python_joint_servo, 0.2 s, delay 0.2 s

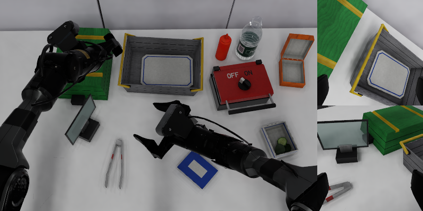R joints 38 109 -51 -37 -33 22, 341 47 139, 47 79 -38, 86 -51 1, 92. L joints -14 109 -85 -9 31 -37, 501 166 191, 61 -22 -76, 32 -81 49, 95. Camera 17 24 924, 43 0 -90, 0 -100 0
right.servo_j([0.661, 1.910, -0.885, -0.646, -0.574, 0.388])
right.gripper.move(0.092)
left.servo_j([-0.242, 1.898, -1.487, -0.159, 0.533, -0.653])
left.gripper.move(0.095)

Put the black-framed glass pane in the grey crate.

right.servo_j([0.664, 1.913, -0.879, -0.638, -0.582, 0.378])
left.servo_j([-0.163, 1.730, -1.253, -0.282, 0.555, -0.112])
left.gripper.move(0.096)
